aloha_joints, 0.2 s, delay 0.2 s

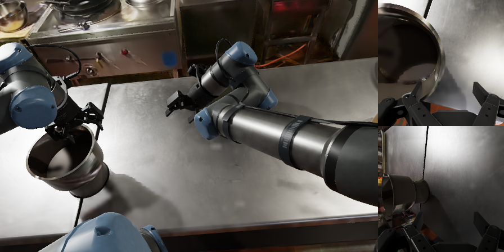R joints -51 -109 -101 -33 124 32, 500 131 215, -8 67 -74, 23 -71 -67, 88. L joints -54 -73 -113 -82 84 7, 394 394 263, 8 -8 -99, 47 -88 11, 88. Camera -18 -7 827, 61 12 -78, 7 -99 -10
[-0.937, -1.276, -1.978, -1.436, 1.463, 0.127, 1.00, -0.882, -1.900, -1.767, -0.574, 2.173, 0.563, 1.00]

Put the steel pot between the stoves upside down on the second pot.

[-0.867, -1.248, -1.987, -1.452, 1.470, 0.166, 1.00, -0.851, -1.924, -1.785, -0.451, 2.195, 0.583, 1.00]
